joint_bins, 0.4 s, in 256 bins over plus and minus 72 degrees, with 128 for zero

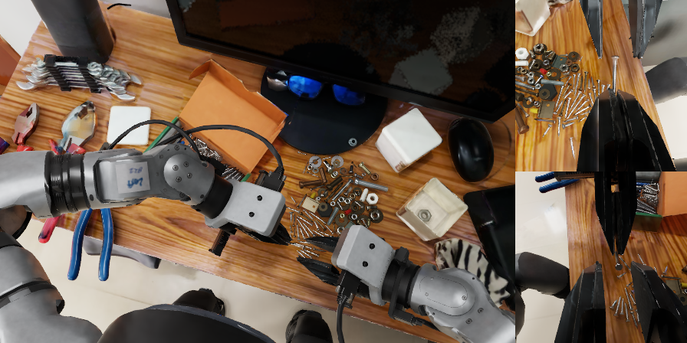R joints -42 -88 59 -36 62 2 27, 187 -50 102, 11 86 -49, 99 -16 -6, 20. L joints -72 68 -73 -27 -57 20 -35, 196 -12 87, -14 -81 -57, -99 16 2, 1. Camera 110 -4 669, 27 8 -96, 28 -96 0

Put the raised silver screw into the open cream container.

134 130 120 127 127 132 128 71 129 128 128 128 129 128 127 0
